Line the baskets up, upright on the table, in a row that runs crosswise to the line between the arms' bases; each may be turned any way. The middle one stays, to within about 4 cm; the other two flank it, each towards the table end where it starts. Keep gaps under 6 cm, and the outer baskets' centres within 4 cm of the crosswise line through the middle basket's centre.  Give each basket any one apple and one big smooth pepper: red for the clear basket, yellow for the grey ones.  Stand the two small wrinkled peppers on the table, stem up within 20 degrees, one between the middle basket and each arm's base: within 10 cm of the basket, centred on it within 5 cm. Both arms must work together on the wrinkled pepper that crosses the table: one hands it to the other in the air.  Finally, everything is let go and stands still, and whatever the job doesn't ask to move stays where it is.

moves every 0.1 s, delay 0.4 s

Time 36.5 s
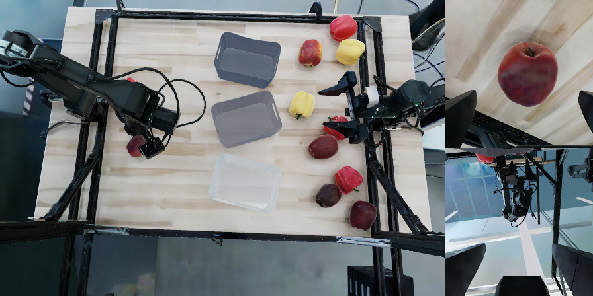C578 R561684316401491495506490401081 L436721306478596485556500417080

L498508498
L498508498
L498509499
L499507498
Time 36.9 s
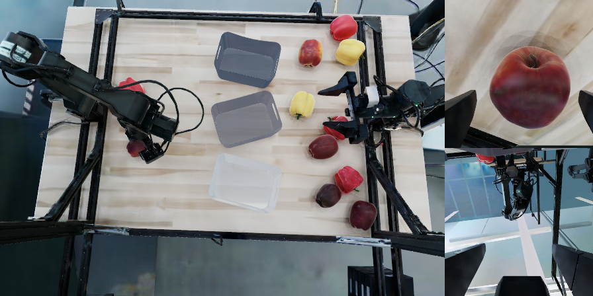C578 R561684316401491495506490401081 L434729304478596485555500417080

L498506499
L499505499
L499505499
L499505499
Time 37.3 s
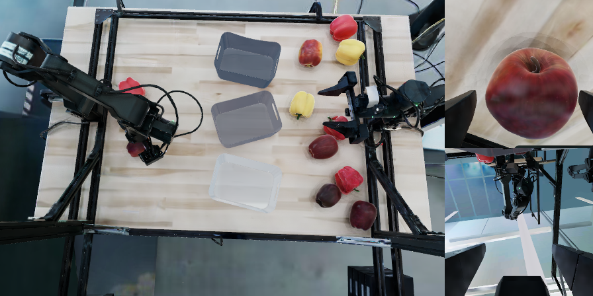C578 R561684316401491495506490401081 L433732304478596485556500417080

L499504500
L500502499
hold
hold
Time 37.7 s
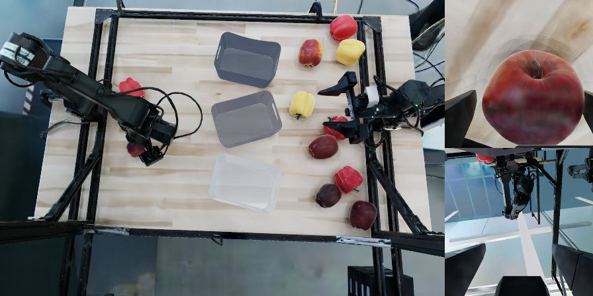C578 R561684316401491495506490401081 L433734303478596485556500417080

hold
hold
L500500501500501500460
L500500500500501500460
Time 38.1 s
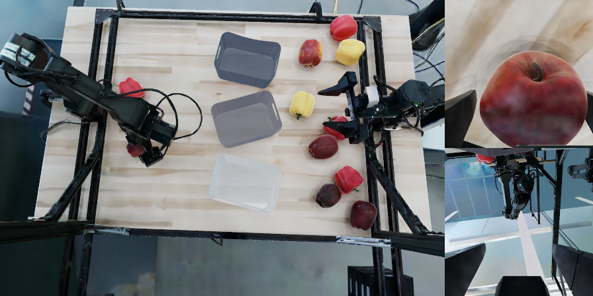C578 R561684316401491495506490401081 L433735303478596485556500417080

L500500500500500500460
L500500500500500500460
L500500500500500500460
L501500500500500500460
L501485501
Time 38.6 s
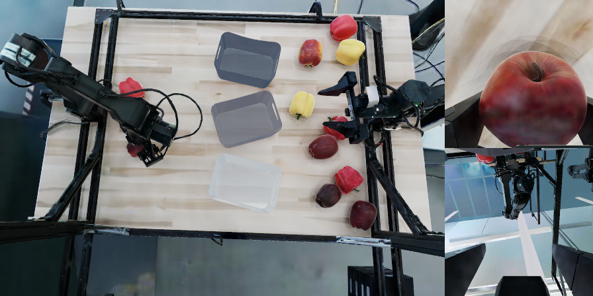C578 R561684316401491495506490401081 L433735303477596485555500417060

L501471501
L506466507499502498490
L512469513498503496490
L518475519497505495490
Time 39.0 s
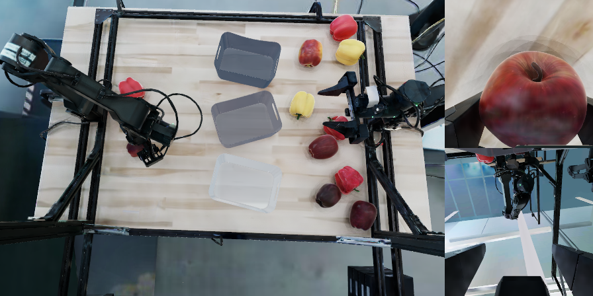C578 R561684316401491495506490401081 L433735303478596485555500417059

L520480522497506495490
L522484524497506495490
L524487524498506494490
L524489525498507494490
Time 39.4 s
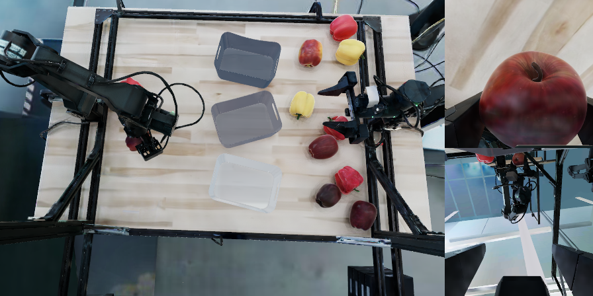C578 R561684316401491495506490401081 L436723306480597483553497415059

L524489525498507493490
L524489525498507493490
L524490525498507493490
L524490526498508492490
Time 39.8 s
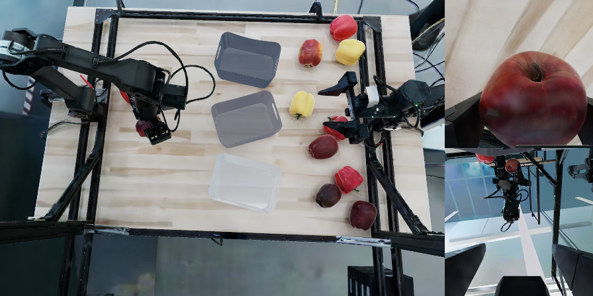C578 R561684316401491495506490401081 L446716315485597481546489412059

L524490526499508492490
L524490526500508492490
L524491525500508492490
L525492526500509491490
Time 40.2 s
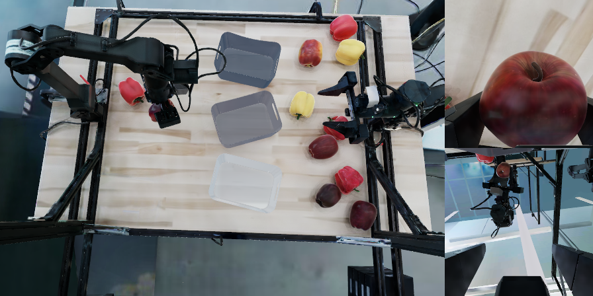C578 R561684316401491495506490401081 L456713325493597479535482408059

L525493526501509491490
L525495526502508491490
L525496526502508492490
L525496526503508492490
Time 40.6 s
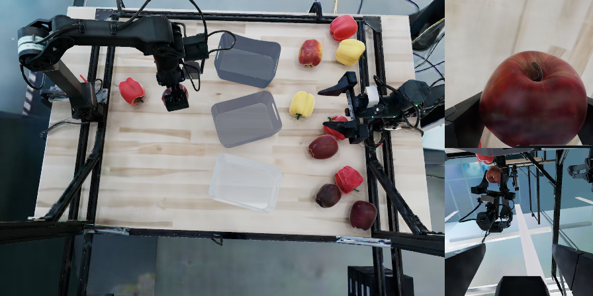C578 R561684316401491495506490401081 L466709335501597477523478405059

L525497527503508492490
L525498527504508492490
L525499527504508492490
L526499527505507493490
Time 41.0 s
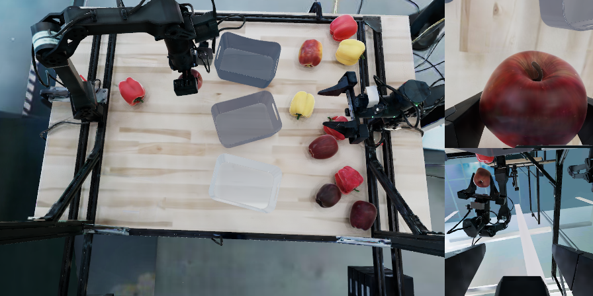C578 R561684316401491495506490401081 L476707345510597478509477403059

L526499526505507493490
L525499527505507493490
L524500527505507494490
L524503527505507495490
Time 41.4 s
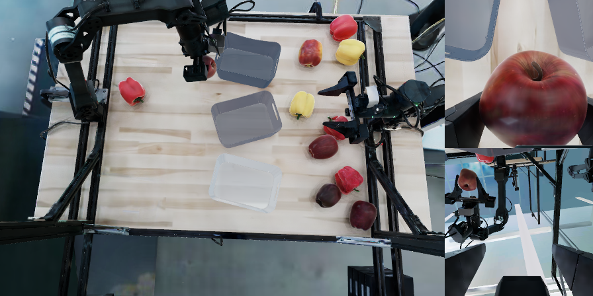C578 R561684316401491495506490401081 L487707356519596481496481402059

L524507526505506495490
L522515523506505495490
L520520521506505496490
L513526514504504497490
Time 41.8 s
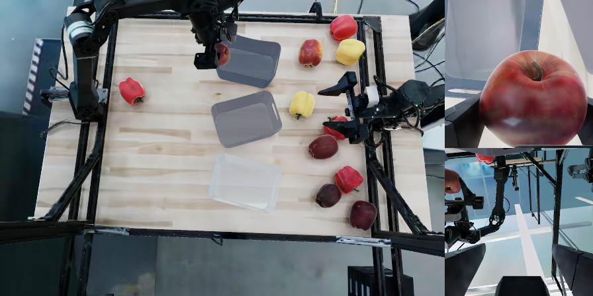C578 R561684316401491495506490401081 L497708366525595485485488402059

L507524508503504498490
L504521504503503498490
L502512502
L501510501
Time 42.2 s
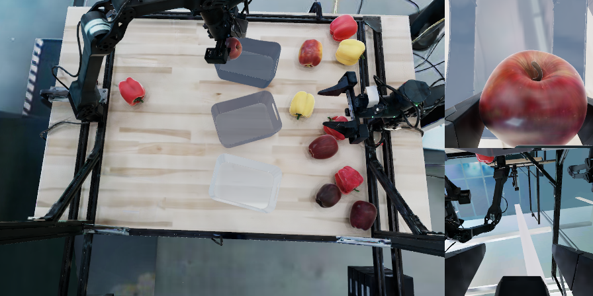C578 R561684316401491495506490401081 L506714374530595489477496403059

L500510501
L500511501
L500509500
L500507500
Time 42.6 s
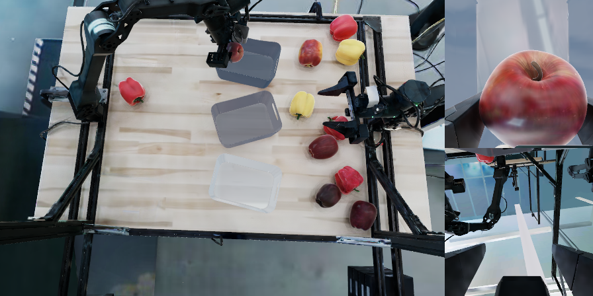C578 R561684316401491495506490401081 L507722376532594491474499403059

L500506500
L500506500
L500506500
L500505500
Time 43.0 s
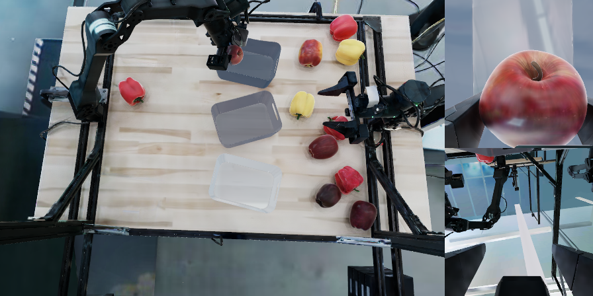C578 R561684316401491495506490401081 L507726376532594491474499403059

L500505500
L500502500
hold
hold
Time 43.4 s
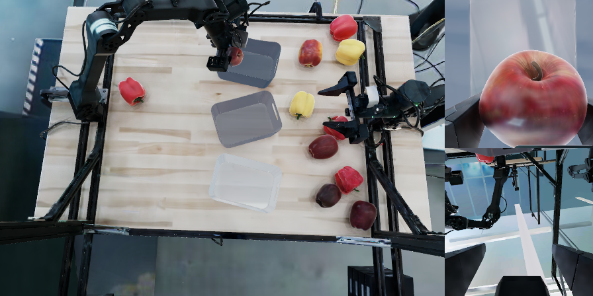C578 R561684316401491495506490401081 L507728375532594491474499403059

hold
L500500500500500500514
L500500500500500500512
L500500500500500500510
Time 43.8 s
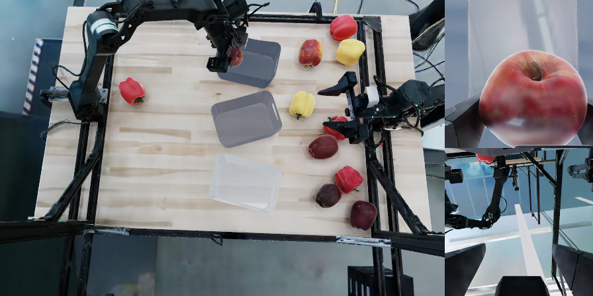C578 R561684316401491495506490401081 L507729375532594491474499403059

hold
hold
hold
L500486500
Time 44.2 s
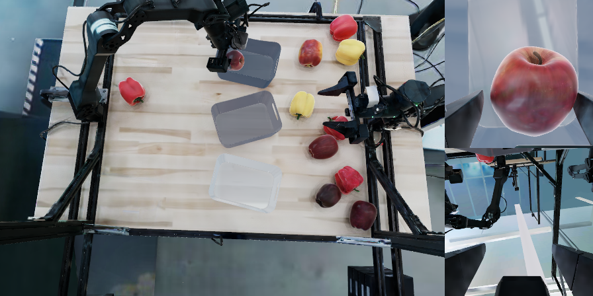C578 R561684316401491495506490401081 L507729375532594491474499403069

L500473500
L495466498500501500500
L489468496500501501500
L481475493501503503500
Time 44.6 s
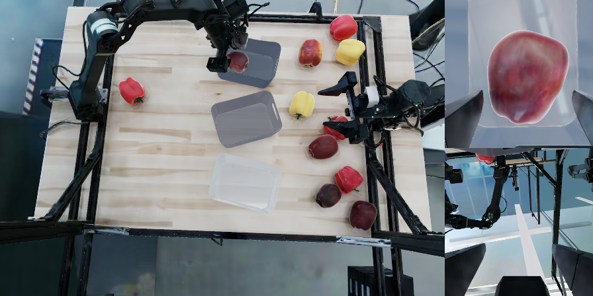C578 R561684316401491495506490401081 L507728375532594491474499403069

L475481491502505504500
L469490489502506504500
L468494488502506504500
L467499488502507505500
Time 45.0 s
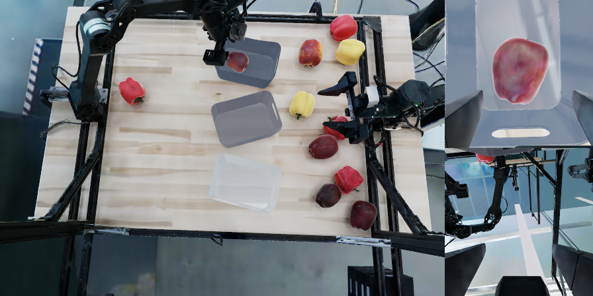C578 R561684316401491495506490401081 L504716375531595490473499404069

L467500488502507506500
L467501488502508506500
L467501488502508506500
L467501488502509505500
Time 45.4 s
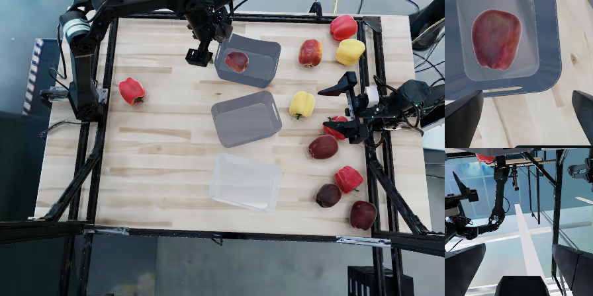C578 R561684316401491495506490401081 L492711371525596491465500406069

L467501487501509505500
L467501487501509506500
L467501488501509506500
L467501488501509506500
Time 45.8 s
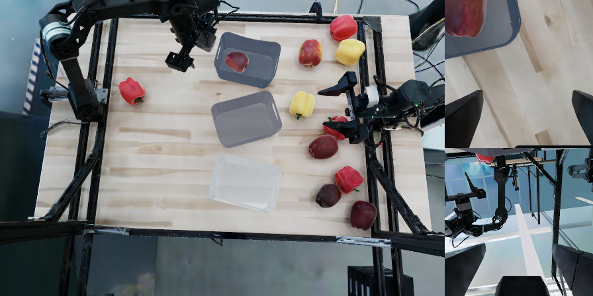C578 R561684316401491495506490401081 L479711366517598491455500411069

L467501488500509506500
L467501488500509506500
L467500488500509506500
L467500488500509505500
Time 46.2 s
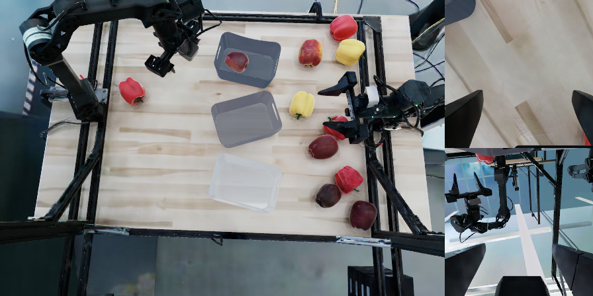C578 R561684316401491495506490401081 L466711362509599491444498417069

L467501488500509505500
L467501488499508505500
L467501488499508505500
L480501492499505503500
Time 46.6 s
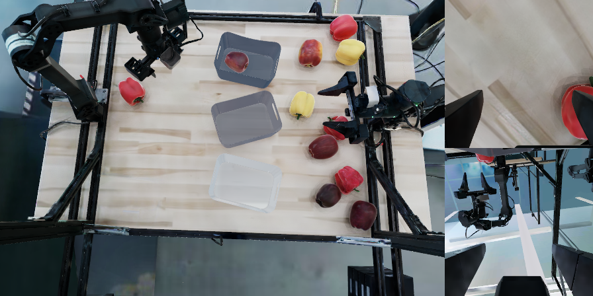C578 R561684316401491495506490401081 L452710358500600491434493425069

L483502493499504502500
L482502494500503502500
L481502493500503502500
L488501495500503502500
